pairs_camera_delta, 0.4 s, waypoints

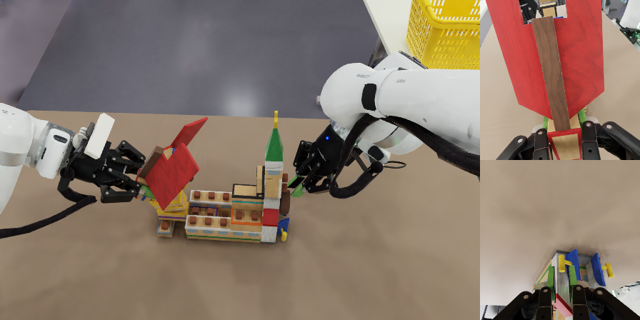R 123 60 861, -50 66 56, 32 74 -59, 20. L -171 49 788, 87 35 34, -7 78 -62, 32. Camera 778, 0 -62 -78

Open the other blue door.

R: position x=+0 y=+0 z=-1 rotation rx=+0.0 ry=+0.1 rz=-0.1 grip=+1 | L: position x=-6 y=-3 z=+0 rotation rx=-0.3 ry=+8.4 rz=-6.2 grip=-32
